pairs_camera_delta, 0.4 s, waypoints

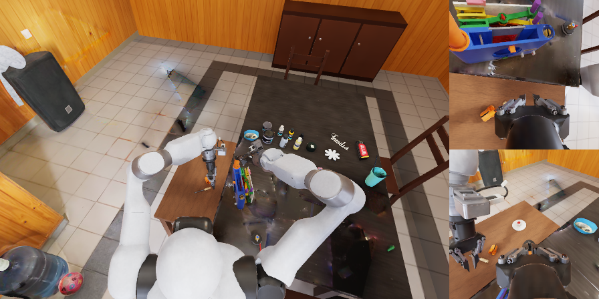R 73 44 1201, -44 -1 90, 80 -45 39, 8. L -59 204 1203, 10 88 46, -11 47 -88, 17. Camera 1162, 2 -63 -77

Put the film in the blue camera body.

R: position x=-1 y=+19 z=+23 rotation rx=-0.1 ry=+0.0 rz=+0.0 grip=-8 | L: position x=+0 y=+0 z=+0 grip=+1
